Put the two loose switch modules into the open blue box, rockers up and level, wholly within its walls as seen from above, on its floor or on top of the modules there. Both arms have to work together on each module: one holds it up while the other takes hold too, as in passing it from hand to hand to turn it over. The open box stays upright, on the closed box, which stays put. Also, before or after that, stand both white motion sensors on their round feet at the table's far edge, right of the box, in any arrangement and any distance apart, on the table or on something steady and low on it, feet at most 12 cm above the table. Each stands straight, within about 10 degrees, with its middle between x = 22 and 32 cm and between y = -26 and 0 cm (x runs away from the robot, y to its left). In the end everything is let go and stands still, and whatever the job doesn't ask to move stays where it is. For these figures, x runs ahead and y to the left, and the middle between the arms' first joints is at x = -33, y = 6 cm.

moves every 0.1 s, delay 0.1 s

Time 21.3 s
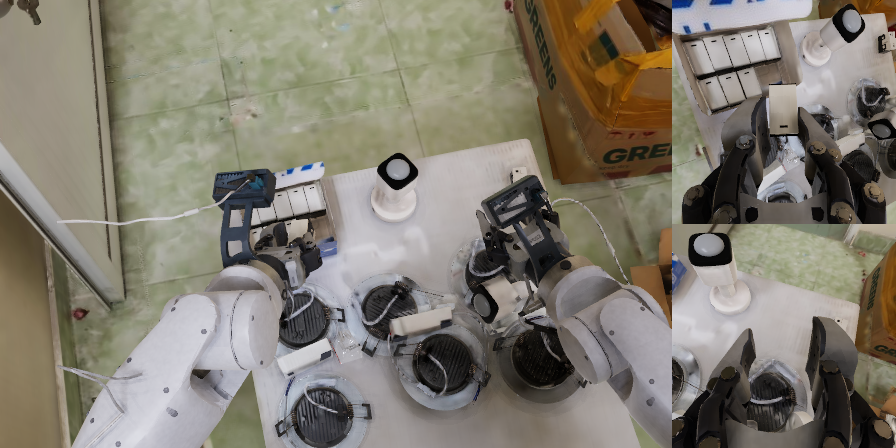C568 R547754362466552578588489546044e617705247 L486747349524571566596472496023e428703238

R526518525481522500505 L499520520511502516490
R524520525482521501505 L500520523509501514490
R519519523485517501500 L501517524507501510490
R515519520487514500500 L503515521505501507490
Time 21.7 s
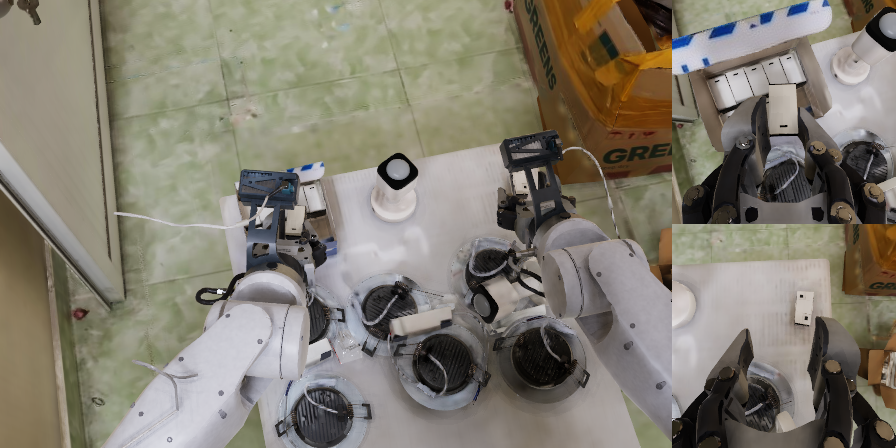C568 R558763373489572568598497519048e607708257 L485754358510564576600495492023e433702242

R509514514492510500500 L501510517503500505490
R504509510495506500500 L501506512502500503490
R502505505498503500500 L501502507
R501501503 L500500503
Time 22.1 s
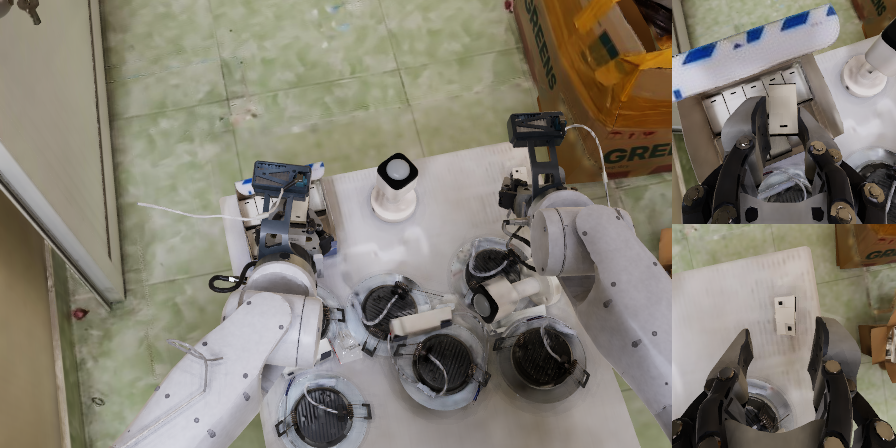C568 R561768378497580560600499507049e601708264 L485757363506562579600501492023e438702246

hold
L501498501
L501498501
L501498501
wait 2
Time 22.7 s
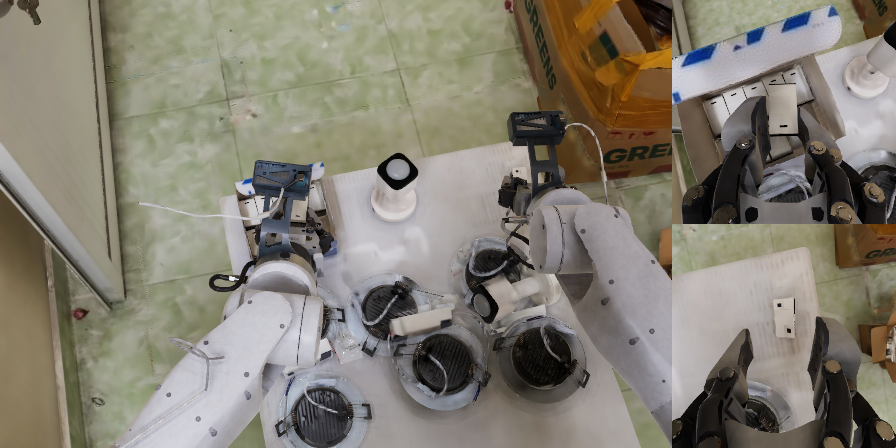C568 R561769379497580560600499507049e600708265 L485758364506561579600502492023e438702246

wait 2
R500503501 L500501503
R500506502 L500502505
R501513504499501500495 L499503508
R501517506499502500495 L499503510
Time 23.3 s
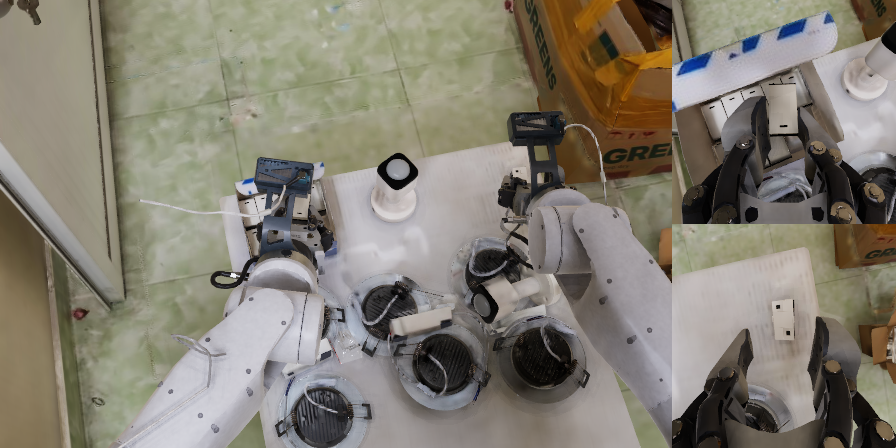C568 R561770379497580561600499506048e599708265 L485758365506561579600502491023e439702247

R500517505 L499504508
R499516504 L498505505
R500511502 L498505501
R500506501 L498504501
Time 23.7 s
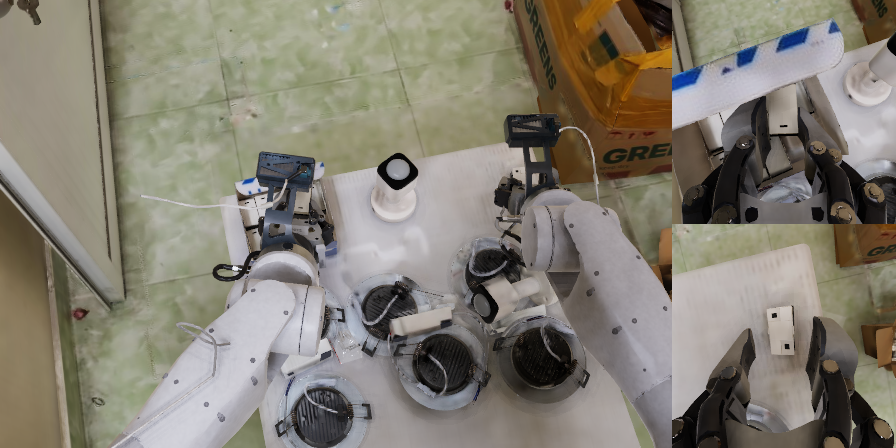C568 R562776381498580560600499504045e595709267 L486759367506561579600502491023e441701249

R500502501500500500464 L499502501499499500514
R499501501500500500464 L498502500499499500511
R499500500500500500476 L498502500499499500508
R499500499500500500487 L498502500
